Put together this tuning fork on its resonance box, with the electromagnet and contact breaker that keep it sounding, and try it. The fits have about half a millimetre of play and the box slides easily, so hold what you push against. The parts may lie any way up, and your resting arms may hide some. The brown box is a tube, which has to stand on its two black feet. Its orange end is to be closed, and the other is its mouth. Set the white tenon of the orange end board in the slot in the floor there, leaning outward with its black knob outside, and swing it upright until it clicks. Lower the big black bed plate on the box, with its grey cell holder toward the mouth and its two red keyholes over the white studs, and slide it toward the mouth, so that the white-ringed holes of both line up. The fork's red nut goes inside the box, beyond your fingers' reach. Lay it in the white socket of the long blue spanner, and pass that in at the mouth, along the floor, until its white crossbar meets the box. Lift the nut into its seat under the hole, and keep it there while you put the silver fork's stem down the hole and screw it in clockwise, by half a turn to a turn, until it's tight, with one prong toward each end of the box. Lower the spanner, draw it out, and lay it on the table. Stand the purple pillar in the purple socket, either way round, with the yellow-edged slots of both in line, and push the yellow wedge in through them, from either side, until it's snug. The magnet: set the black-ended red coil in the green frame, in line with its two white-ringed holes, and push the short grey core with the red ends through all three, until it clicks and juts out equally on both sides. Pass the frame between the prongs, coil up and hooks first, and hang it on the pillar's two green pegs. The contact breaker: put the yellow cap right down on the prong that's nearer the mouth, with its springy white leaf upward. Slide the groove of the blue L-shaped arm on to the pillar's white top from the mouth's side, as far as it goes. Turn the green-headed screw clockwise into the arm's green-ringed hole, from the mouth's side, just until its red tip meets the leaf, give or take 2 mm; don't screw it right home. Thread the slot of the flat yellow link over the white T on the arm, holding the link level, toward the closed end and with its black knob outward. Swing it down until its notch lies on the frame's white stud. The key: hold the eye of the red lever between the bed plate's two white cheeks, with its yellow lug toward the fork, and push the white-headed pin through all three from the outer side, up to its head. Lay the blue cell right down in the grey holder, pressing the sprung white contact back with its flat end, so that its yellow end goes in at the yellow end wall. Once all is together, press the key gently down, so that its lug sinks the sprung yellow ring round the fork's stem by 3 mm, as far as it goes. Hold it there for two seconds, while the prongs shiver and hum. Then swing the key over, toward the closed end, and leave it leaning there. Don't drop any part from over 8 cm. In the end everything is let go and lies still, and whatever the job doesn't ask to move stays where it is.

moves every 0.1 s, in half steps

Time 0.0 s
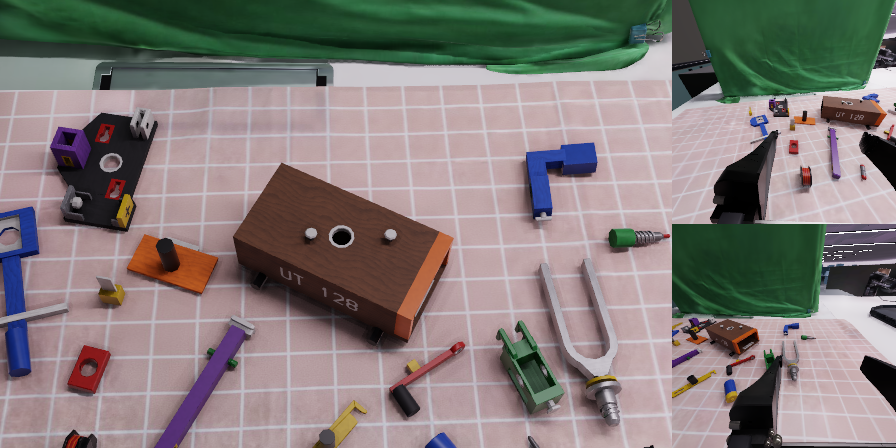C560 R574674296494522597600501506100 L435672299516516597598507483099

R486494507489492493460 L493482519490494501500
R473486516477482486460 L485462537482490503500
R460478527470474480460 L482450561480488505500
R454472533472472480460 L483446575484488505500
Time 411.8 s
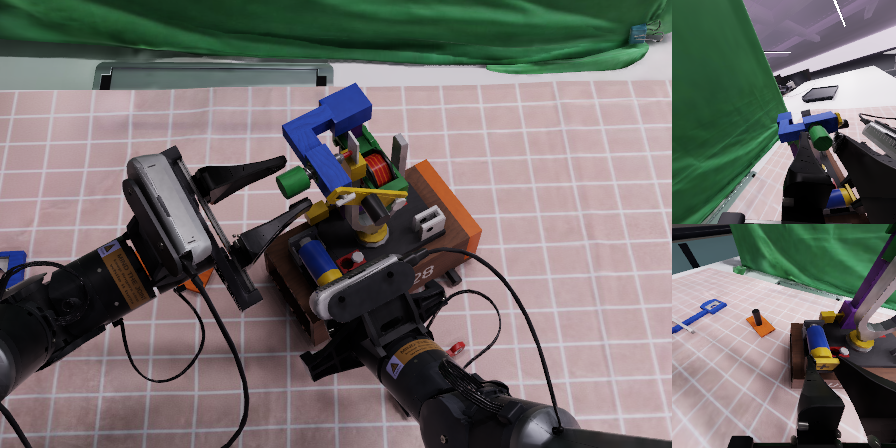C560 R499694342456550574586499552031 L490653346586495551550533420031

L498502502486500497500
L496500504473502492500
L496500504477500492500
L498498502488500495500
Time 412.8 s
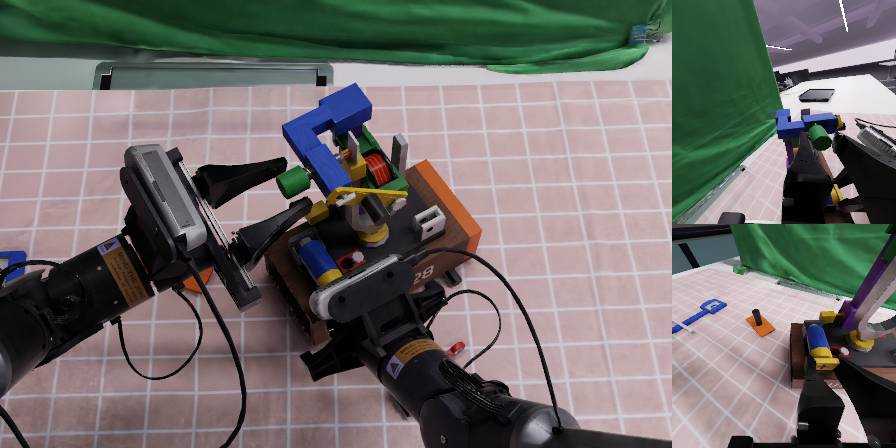C560 R499694342456550574586499552031 L490653346586498551550521416031

hold
L500500502500500500495
L500500502500500500495
L500500500500500500490
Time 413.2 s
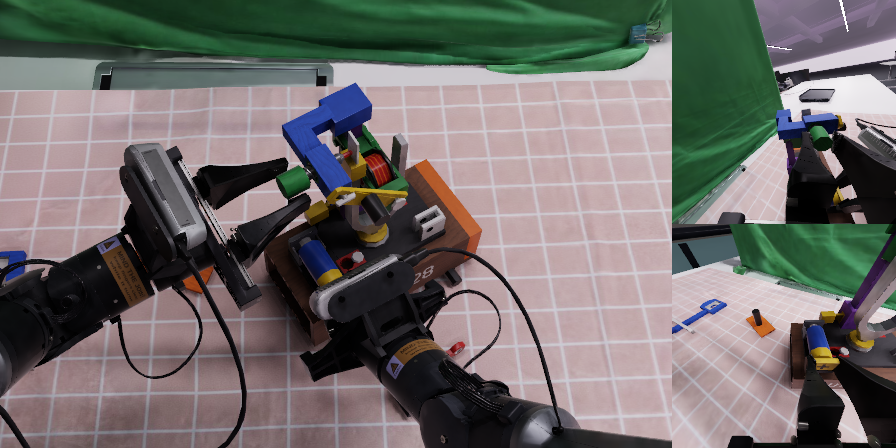C560 R499694342456550574586499552031 L490653346586497551551521416026

L500502500500500500490
L500502500500500500490
L500502500500500500490
L500500500500500500495
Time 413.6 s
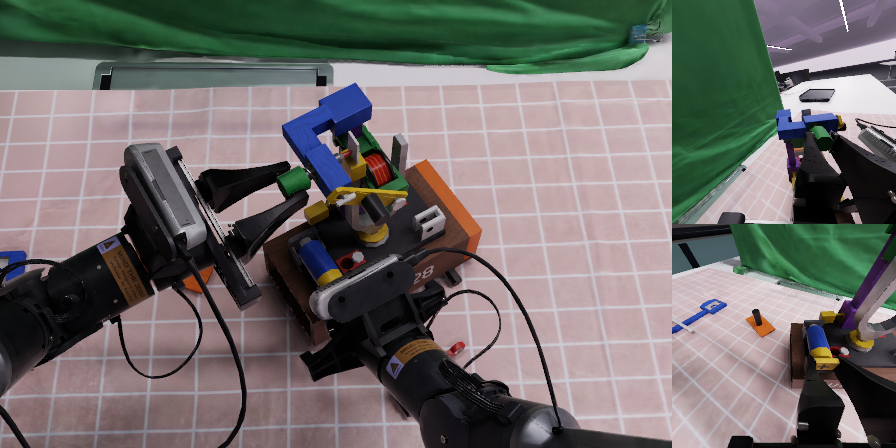C560 R499694342456550574586499552031 L490653346586497551551521416020

L500502500500500500495
L500502500500500500495
L500500500500500500505
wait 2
L500500500536498521500
L500500500573496545500
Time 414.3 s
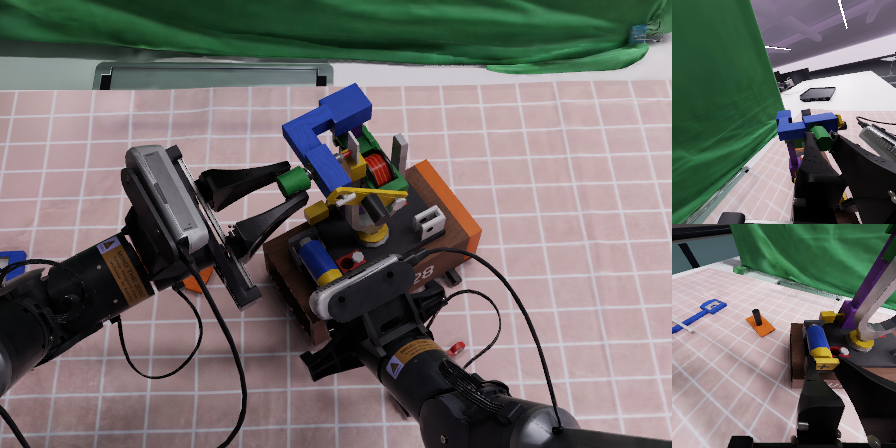C560 R499694342456550574586499552031 L490653346586498551549532419020

L500500500601496561500
L502500502609496566500
L502500502611496566500
L502500500613496566500
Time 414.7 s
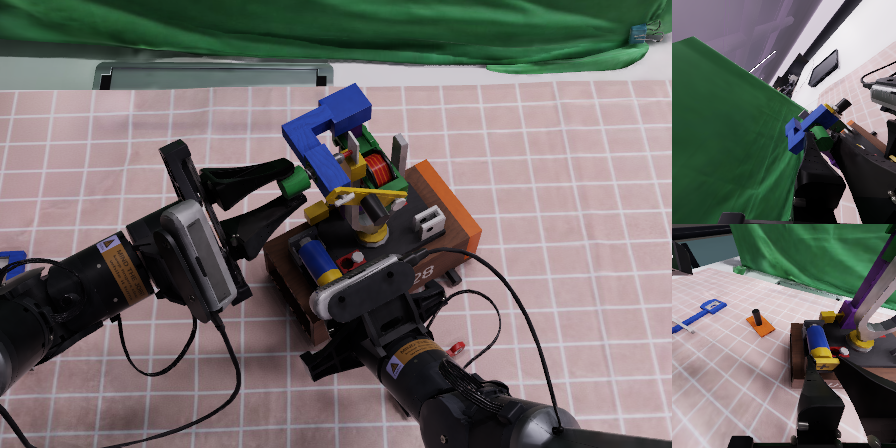C560 R499694342456550574586499552031 L491653346586499551526586457020

L504500500613496566500
L504500500611496564500
L504500500575498543500
L502500500538500521500
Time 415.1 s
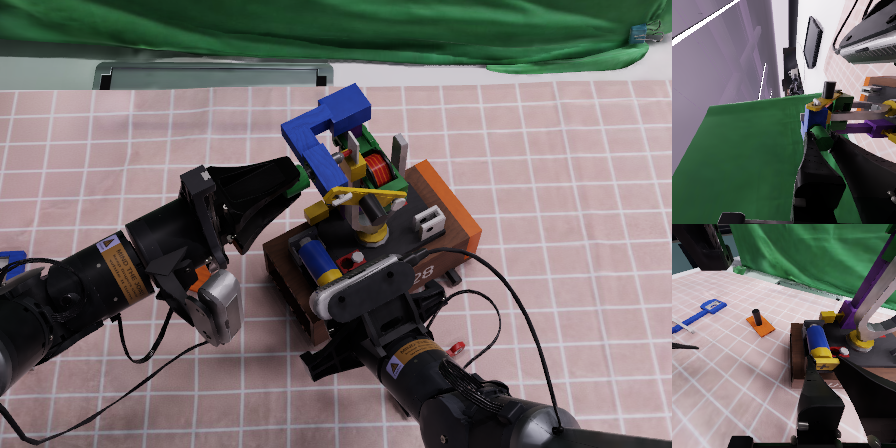C560 R499694342456550574586499552031 L491653346586500551495599509020

L502500500510500505500
hold
L504500498
hold
L504500500
L504500502
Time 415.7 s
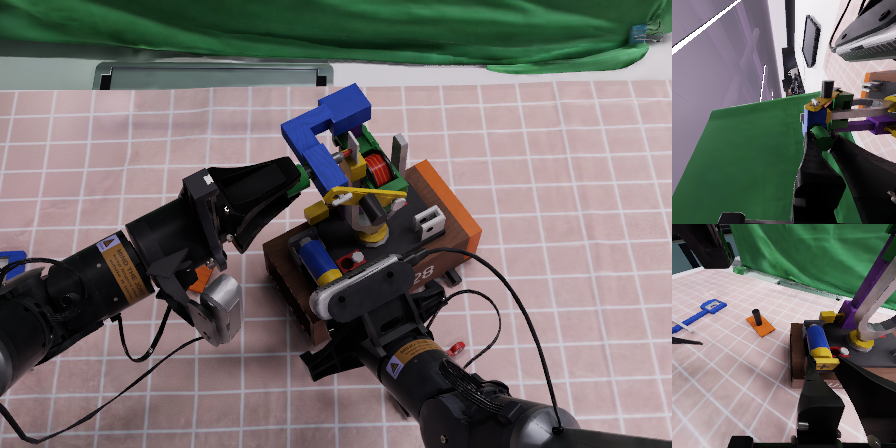C560 R499694342456550574586499552031 L491653346586500551493599512020

L504500502
L506500504
L506500504
L506500504
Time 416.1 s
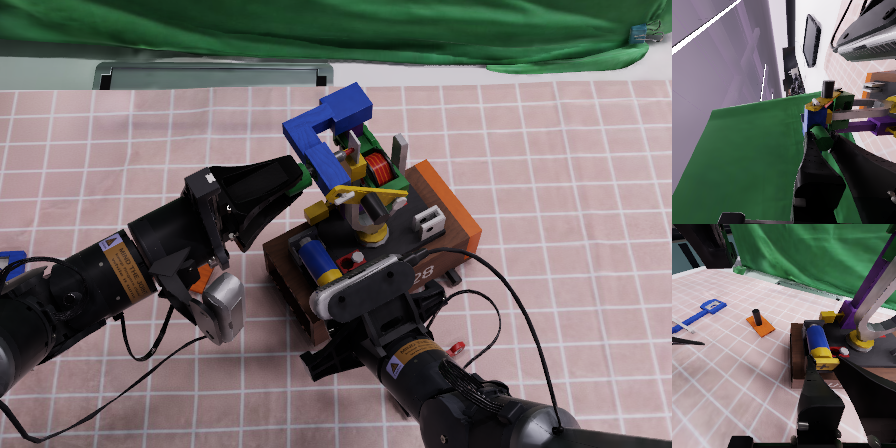C560 R499694342456550574586499552031 L491653347586499551494599512020

L504502502
L504502502
L504502502
L502502502
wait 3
L502502500500500500514
L500502500500500500512
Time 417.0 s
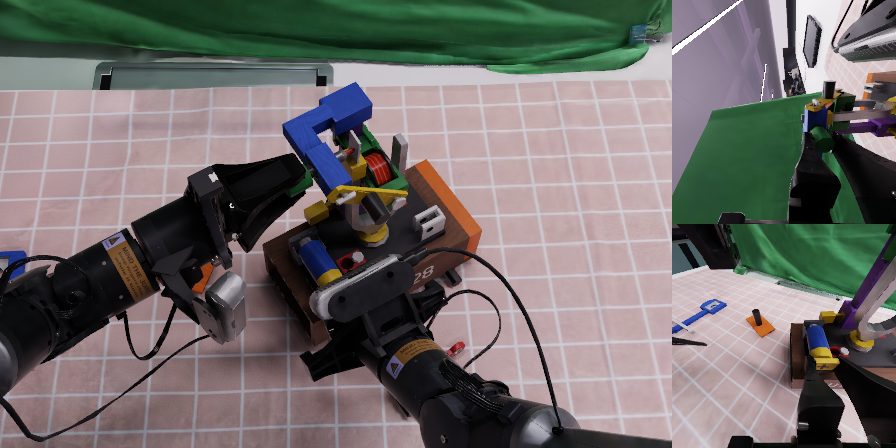C560 R499694342456550574586499552031 L492653347586499551494599512028

L500502500500500500507
hold
hold
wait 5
R500500500500500500514
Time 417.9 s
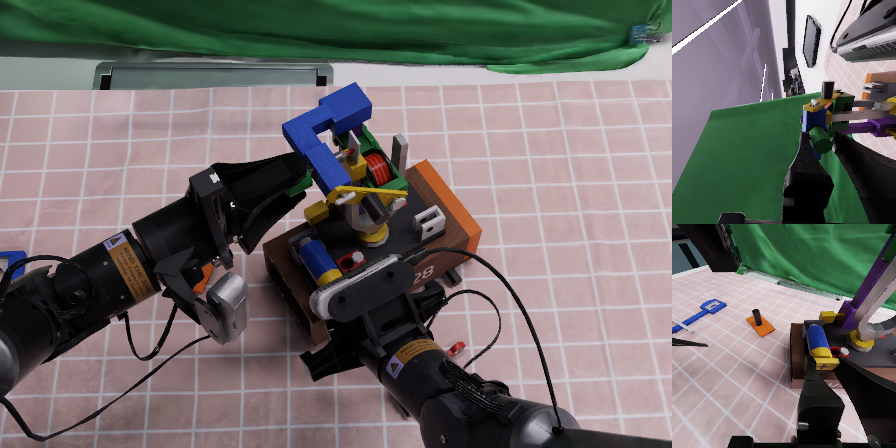C560 R499694342456550574586499552033 L492653347586499551494599512031

R500500500500500500512
R500500500500500500507
hold
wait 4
R505492490 L487502491
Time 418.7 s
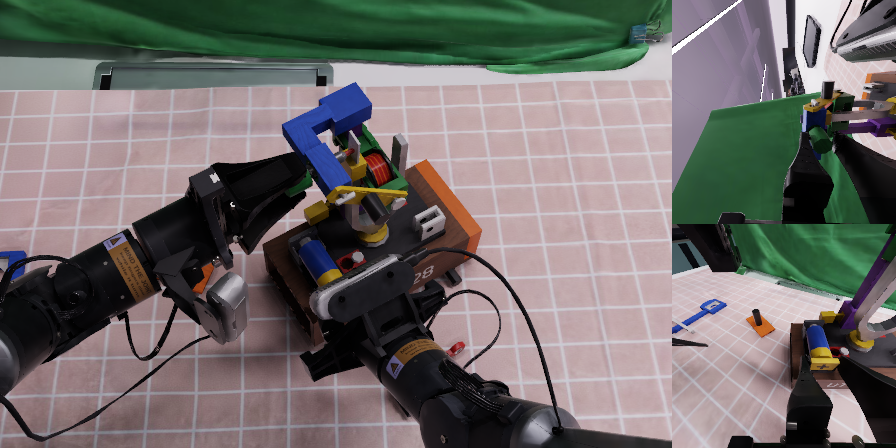C560 R499694342456550574586499552042 L492653347586499551494599512031

R513488479 L473504484
R519480464 L464504477
R527478454 L462504471
R528470440497488488500 L476502478
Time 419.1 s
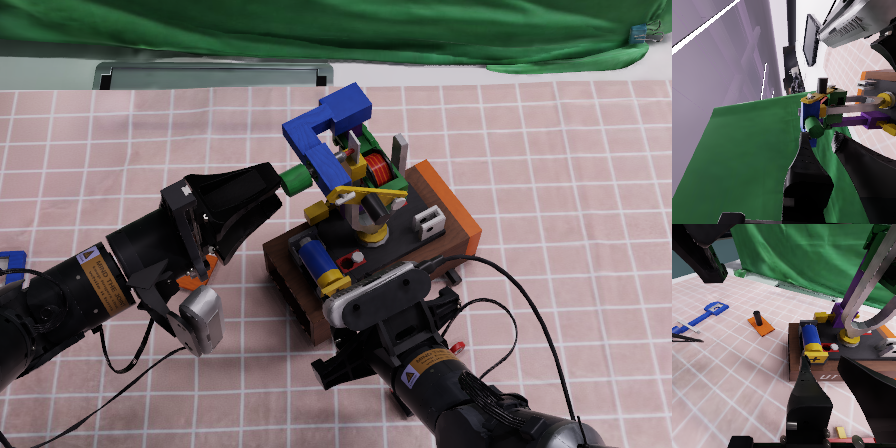C560 R502690338456549575586499551042 L486654344586499552494599512031

R531466432494478478500 L489502485
R527486434492470469500 L497502490
R524510440489466465500 L499502492
R519530453487464465500 L500502494
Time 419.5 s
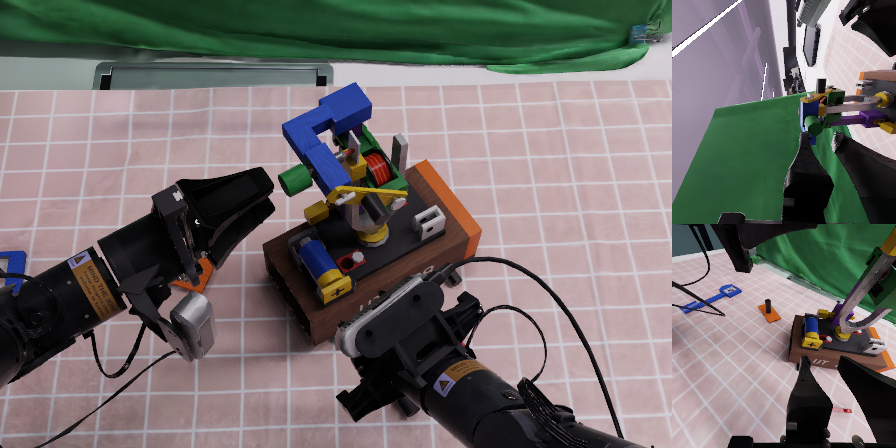C560 R506685330453557567576488564042 L485653343586499551494599512031

R517536461487464465500 L500502494
R512538467490462467500 L502502496
R506534471494460466500
R502528478494460468500
